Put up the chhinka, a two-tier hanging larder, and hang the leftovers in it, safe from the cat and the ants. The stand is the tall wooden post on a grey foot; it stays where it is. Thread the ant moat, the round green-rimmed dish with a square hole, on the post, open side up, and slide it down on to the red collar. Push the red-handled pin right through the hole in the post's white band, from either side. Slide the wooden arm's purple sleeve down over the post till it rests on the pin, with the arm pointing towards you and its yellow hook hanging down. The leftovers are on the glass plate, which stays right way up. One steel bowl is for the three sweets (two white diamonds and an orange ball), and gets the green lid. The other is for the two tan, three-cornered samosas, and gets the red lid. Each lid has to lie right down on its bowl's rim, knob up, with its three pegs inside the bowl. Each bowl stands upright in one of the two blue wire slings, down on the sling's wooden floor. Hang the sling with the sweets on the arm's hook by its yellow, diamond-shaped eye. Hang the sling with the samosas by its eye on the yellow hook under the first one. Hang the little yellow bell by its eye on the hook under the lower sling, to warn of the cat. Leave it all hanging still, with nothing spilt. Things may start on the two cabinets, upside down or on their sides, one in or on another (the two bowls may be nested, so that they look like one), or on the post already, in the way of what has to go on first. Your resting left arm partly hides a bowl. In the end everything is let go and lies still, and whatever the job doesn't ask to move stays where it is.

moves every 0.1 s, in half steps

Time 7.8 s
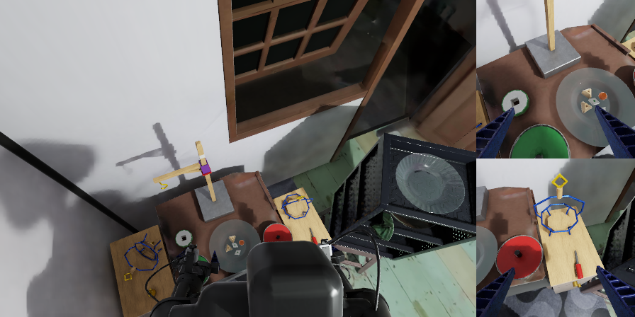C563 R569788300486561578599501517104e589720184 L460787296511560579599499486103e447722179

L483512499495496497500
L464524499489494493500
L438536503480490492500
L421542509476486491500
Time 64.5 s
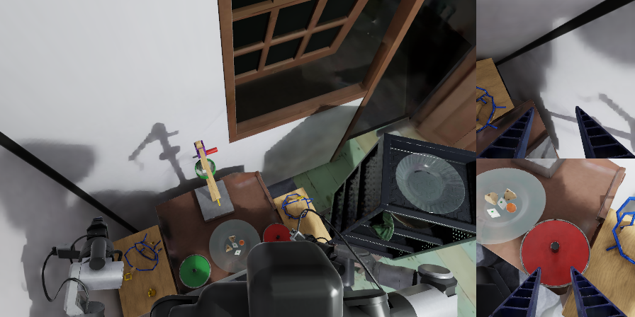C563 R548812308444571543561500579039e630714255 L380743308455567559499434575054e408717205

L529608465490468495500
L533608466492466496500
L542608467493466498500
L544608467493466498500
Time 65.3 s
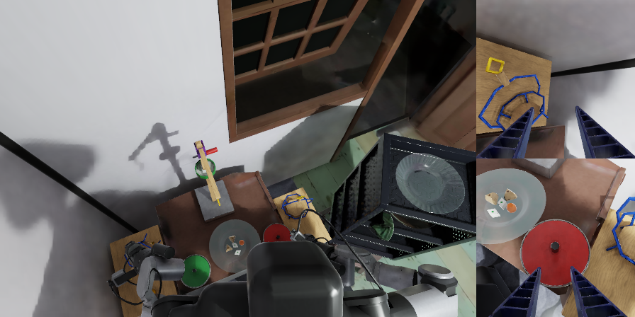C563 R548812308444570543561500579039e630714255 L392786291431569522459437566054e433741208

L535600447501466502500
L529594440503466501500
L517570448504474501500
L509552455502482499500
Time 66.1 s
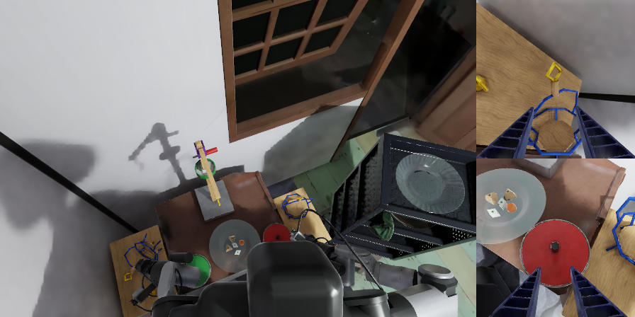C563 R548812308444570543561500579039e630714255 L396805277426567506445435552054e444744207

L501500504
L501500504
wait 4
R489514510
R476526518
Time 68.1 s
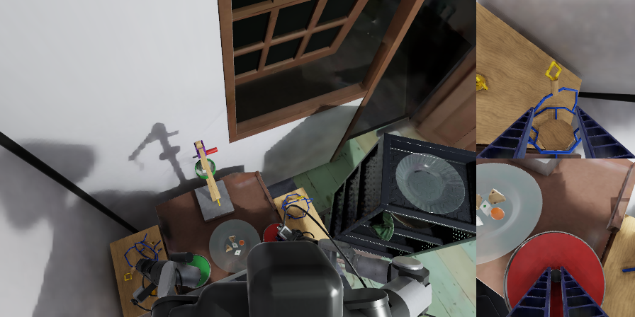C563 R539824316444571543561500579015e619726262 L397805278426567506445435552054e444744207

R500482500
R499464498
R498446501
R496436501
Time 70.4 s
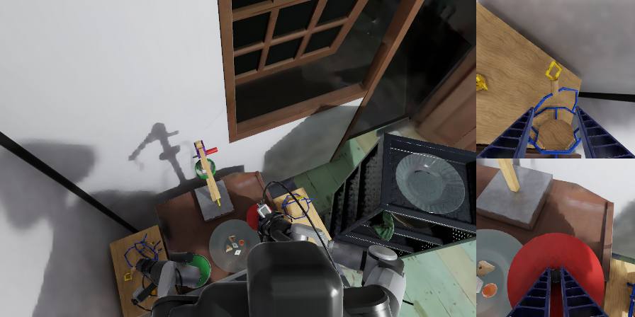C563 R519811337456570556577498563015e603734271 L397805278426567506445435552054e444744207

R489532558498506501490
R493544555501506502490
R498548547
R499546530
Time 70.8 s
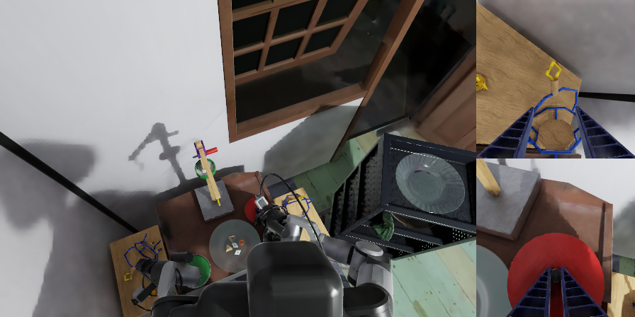C563 R518820347457570557579499561015e594736275 L397805278426567506445435552054e444744207

R499546515500502500490
R500542506
R501528502
R501522502
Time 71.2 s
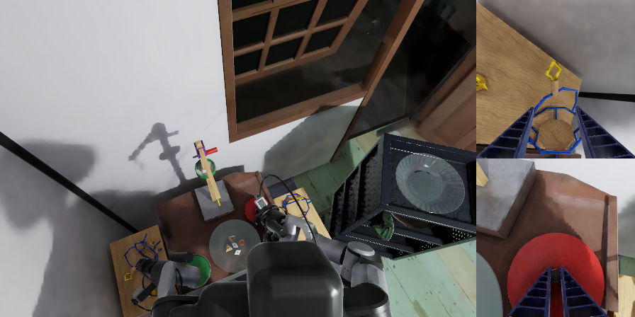C563 R518827349458570558580499560015e589738275 L397805278426567506445435552054e444744207

R497522499
R497520499
R499516498
R498512501
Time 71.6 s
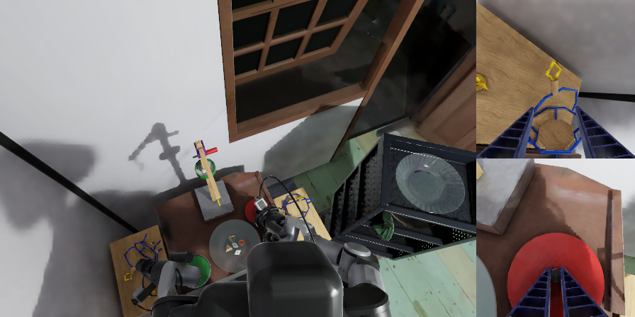C563 R518830349458570558580499560015e587739274 L397805278426567506445435552054e444744207

R497510499
R496510499
R496510499
R498510501
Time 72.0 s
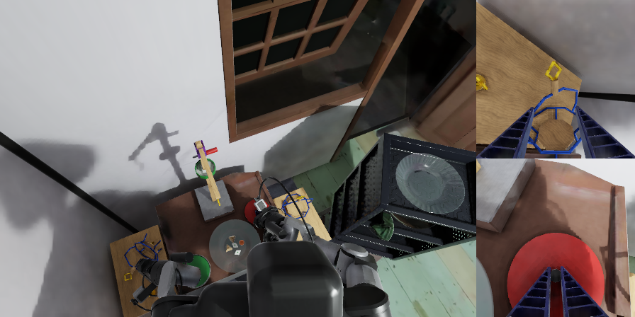C563 R518833349458570558580499560015e585740274 L397805278426567506445435552054e444744207

R498506501
hold
hold
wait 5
R500500500501500502528 L486514502
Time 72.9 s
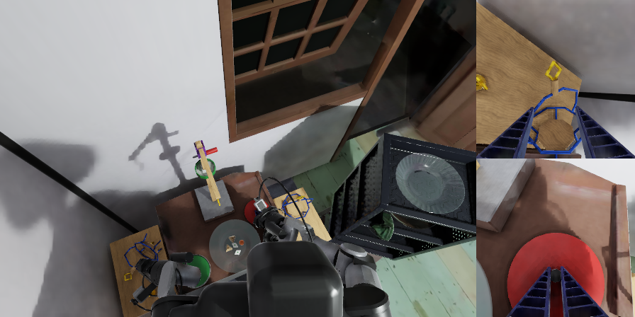C563 R518833349457570558580499560017e585740274 L396805278427568507445435552054e443744207

R500500500501500502528 L472528503
R511486488500500500522 L459536503501500504500
R517470475500500500505 L456538502e467496515
R527458466 L462534500e467494515
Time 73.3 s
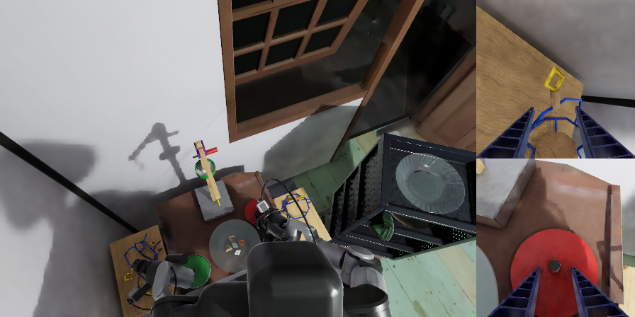C563 R520829346457570558580499560041e590740271 L389812279426566507446434552054e439744209

R527450460 L469526502
R517468474 L484516501
R510476480 L483512499
R517472480 L480516502
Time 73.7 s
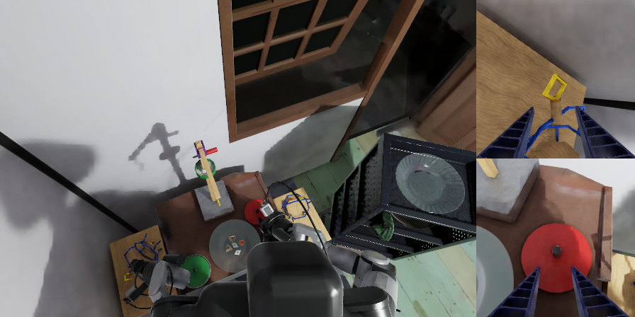C563 R524822340457569558580499560041e599738268 L385816279426567507446434552054e437743211

R515482487 L484510501500500500460
R503494495 L494502500500500500460
L498500501500500500460
L498498501500498500479
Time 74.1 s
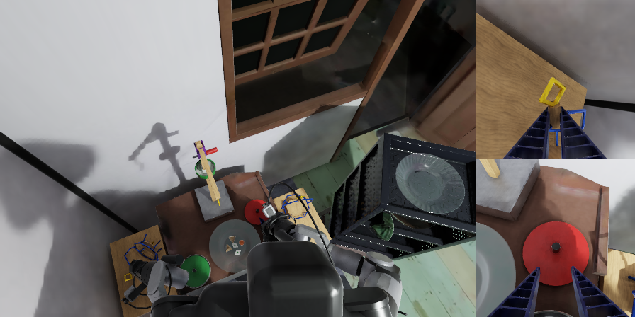C563 R525821339457569558580499561041e602737267 L384817279426567507446434552014e436743211

L498498501501498502488
L500500500501500502488
L502502499500500500488
L502484499
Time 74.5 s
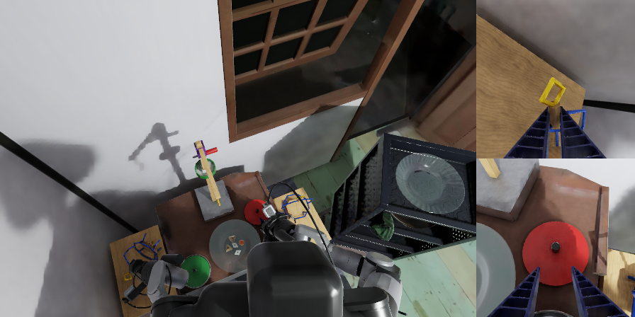C563 R525821339457569558580499560041e602737267 L384817279425566507446434552014e436743211

L502468499
L498464501
L496474499
L497478499
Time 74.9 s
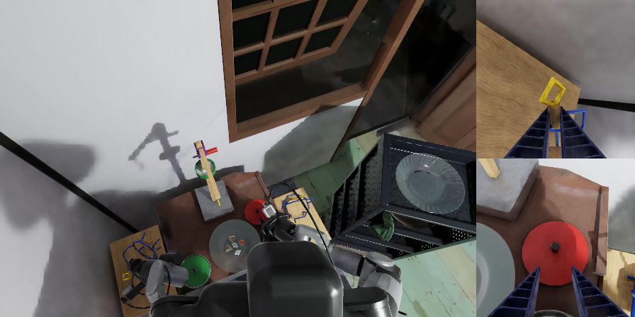C563 R525821339457569558580499560041e602737266 L384811279426566507446434552014e435743210

L497480499
L496482499
L495484497
L497486499
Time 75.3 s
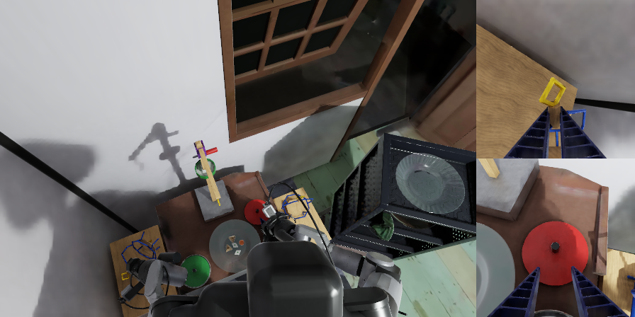C563 R525821339457569558580499560041e602737266 L384808279426566507446434552014e435742209

L497488499
L497488499
L495486497
L496490499
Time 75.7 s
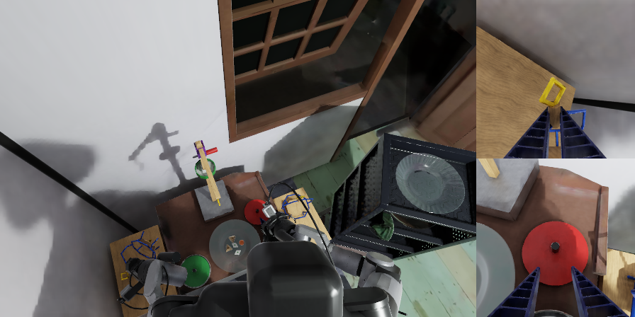C563 R525821339457569558580499560041e602737266 L384806279426566507446434552014e435742209

L496494499
L497498499
L497498499
L497496499
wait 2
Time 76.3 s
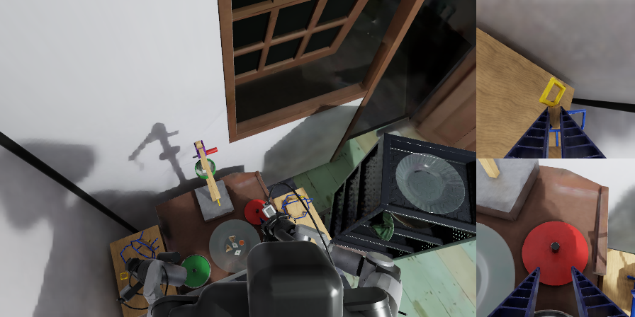C563 R525821339457569558580499560041e602737266 L384806279425566507446434552014e434742209

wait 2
L515486514497508503490
L531472526494516508490
L554462543494524515490
L565456552493530517490
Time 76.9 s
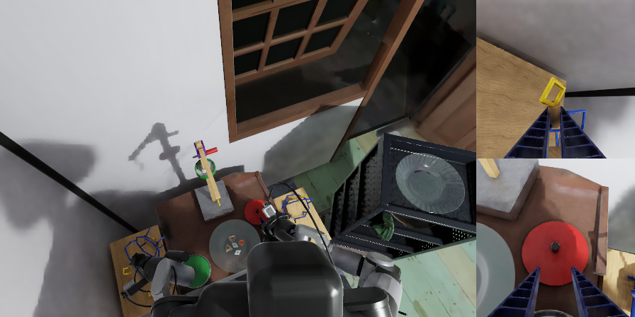C563 R525821339457569558580499560041e602737266 L390799284421559513460432561014e435742210

L568462554495530516490
L560466548497526518490
L544480532498518513490e520510504
L546482531498520513490e524510503
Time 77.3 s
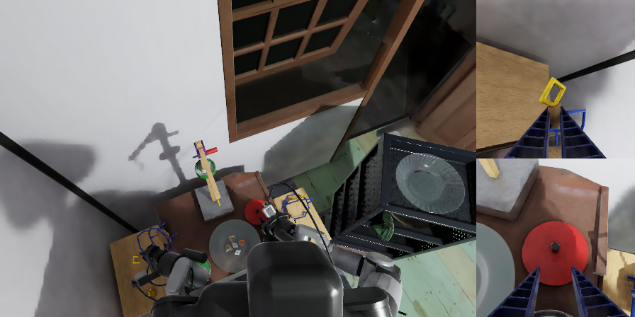C563 R525821339457569558580499560041e602737266 L400792293417549526480430568014e437744212

L552478538498526520490
L538490526497516511490
L537492524498516513490
L544482532499524521490
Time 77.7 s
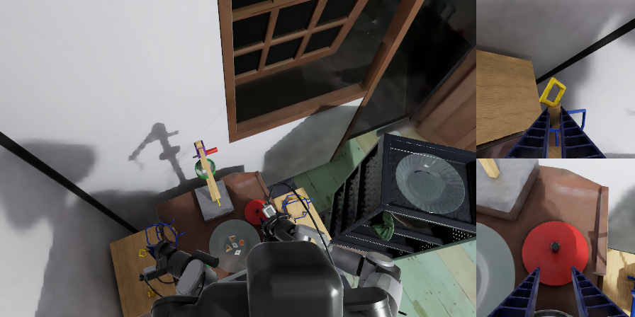C563 R525821339457569558580499560041e602737266 L408788298415538537499429571014e439745213

L553486535497528524490
L549486535497528524490
L547490533495528525490
L541490531496528527490e504502505
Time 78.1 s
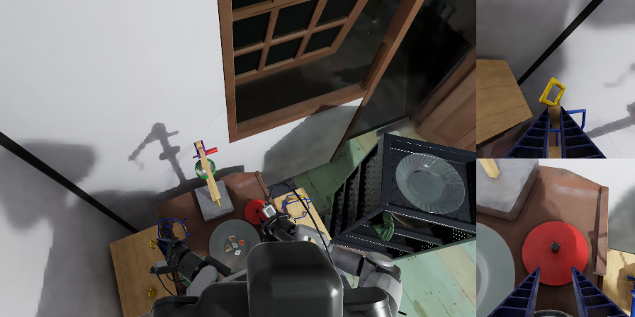C563 R525821339457569558580499560041e602737266 L417784305419523553526433570014e439745214

L539494529496528527490e499500503
L539500523495526525490
L535498522495528525490
L533498523495528525490
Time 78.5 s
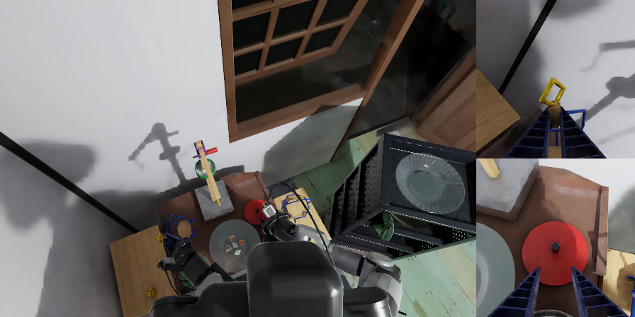C563 R525821339457569558580499560041e602737266 L424783310427510568551443564014e437745215

L530500520495528525490
L528502520495530525490
L525504517493530525490
L522504516495530523490
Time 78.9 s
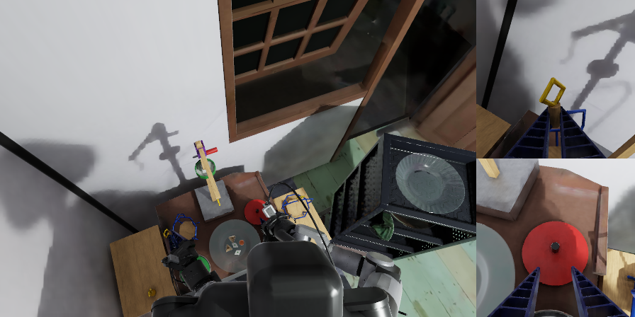C563 R525821339457569558580499560041e602737266 L429782313442501581573456552014e431743216

L519506515495530523490
L519508513495530523490
L516508512494530521490
L514508510494530521490
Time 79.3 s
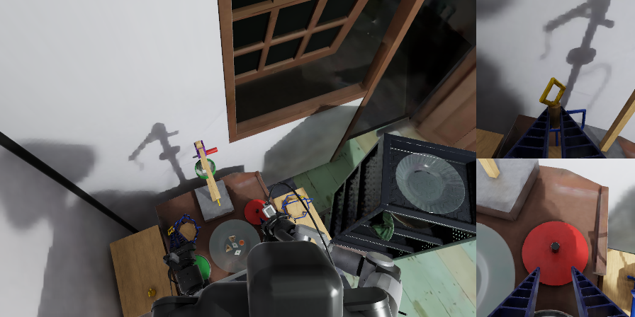C563 R525821339457569558580499560041e602737266 L432783316461496592589471536014e423739218

L511510507494532521490
L508512506494532521490
L506512504494532521490
L506512504495532518490
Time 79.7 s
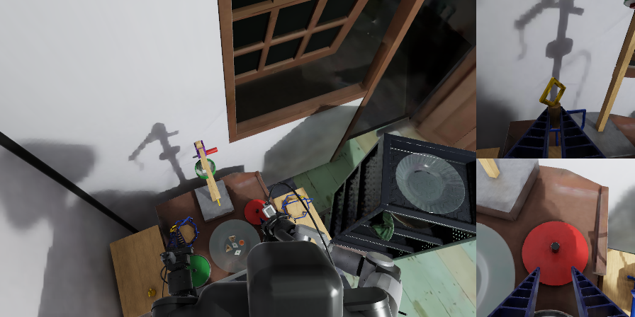C563 R525821339457569558580499560041e602737266 L433785317484496599598486515014e415733220

L501514504495532516490
L501516502493532517490
L498524501493532517490
L498532501495530516490
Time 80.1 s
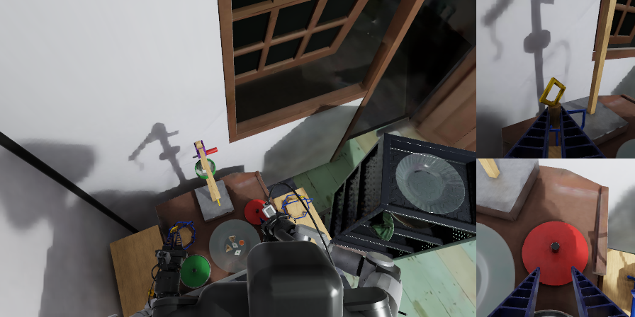C563 R525821339457569558580499560041e602737266 L433789317508499600600498492014e409728225

L496534501497516509490
L496530501
L503526501
L503520501
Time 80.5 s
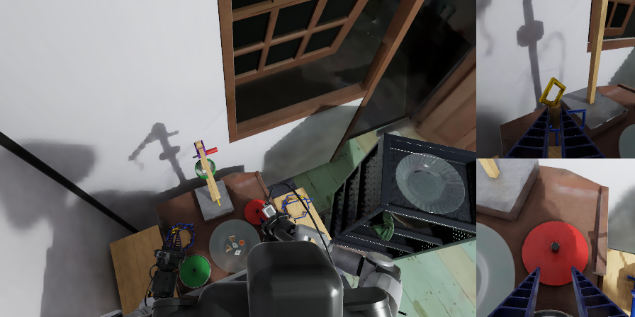C563 R525821339457569558580499560041e602737266 L433795317512501599599501488014e410730227

L503514501
L503508501
L503508501
L503510501
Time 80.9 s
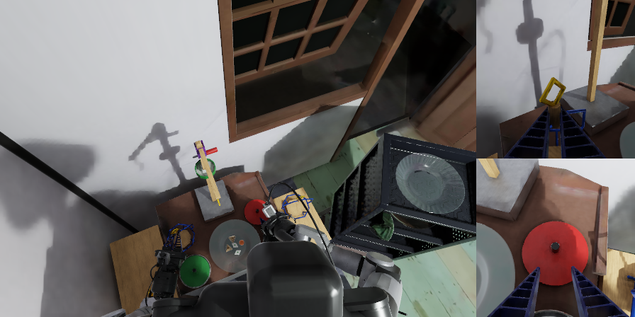C563 R525821339457569558580499560041e602737266 L433796317512501599599501488014e412732228

L503512501
L503512503
L503508501
hold
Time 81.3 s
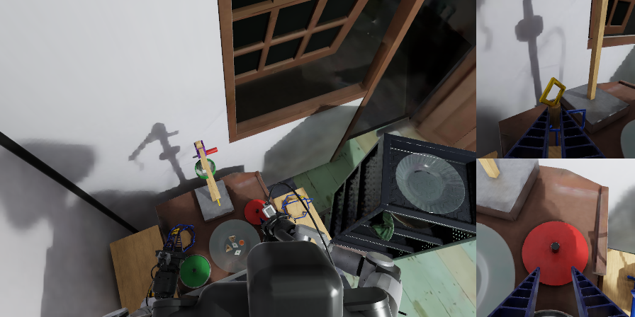C563 R525821339457569558580499560041e602737266 L433798317512501599599501488014e413733228

hold
L503500501
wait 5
L500500500500500500533
L500500500500500500533
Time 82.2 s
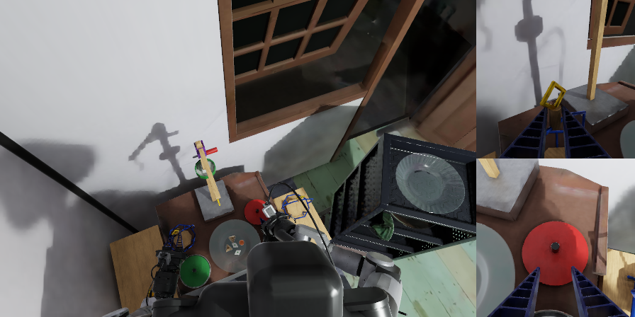C563 R525821339457569558580499560041e602737266 L433798317513500599599501487030e413733228

L500502500500500500525
L500502500500500500506
hold
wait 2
L498500475
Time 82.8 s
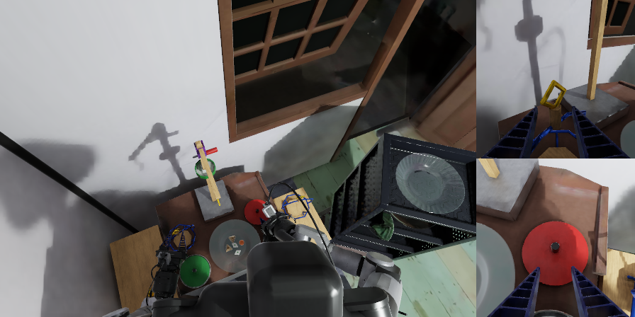C563 R525821339457569558580499560041e602737266 L433798316513500599599501487045e413733228

L494500449
L490504423
L489504415
L506512422478500503500
